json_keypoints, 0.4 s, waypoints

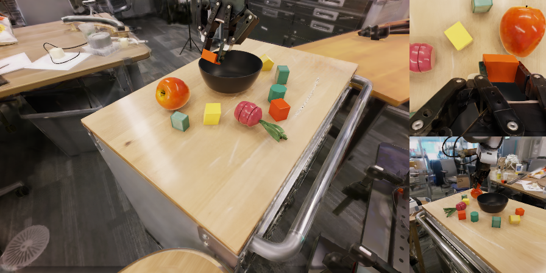R 614 41 123, 9 40 -91, 100 1 10, 37. Camera 352 387 299, 46 -54 -70, -78 -63 -3
{"arm": {"points": [603.6, -7.8, 232.3, 585.7, 40.4, 120.2, 642.1, 40.7, 125.7]}}

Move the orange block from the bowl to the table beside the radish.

{"arm": {"points": [549.1, 83.0, 246.4, 544.7, 98.6, 127.1, 563.7, 104.8, 128.9]}}
